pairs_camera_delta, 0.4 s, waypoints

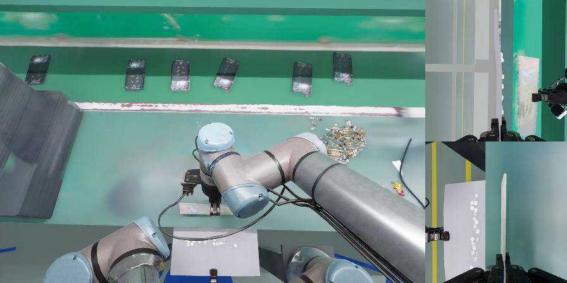R 8 204 666, 1 70 72, 2 -72 70, 3. L 4 427 688, 3 -91 40, 0 -40 -91, 4. Camera 765, 0 -40 -92

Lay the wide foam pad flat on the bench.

R: position x=+4 y=-113 z=+72 rotation rx=-34.9 ry=-1.2 rz=+1.3 grip=-3 | L: position x=-1 y=+3 z=-50 rotation rx=+0.1 ry=+0.0 rz=+0.0 grip=-4
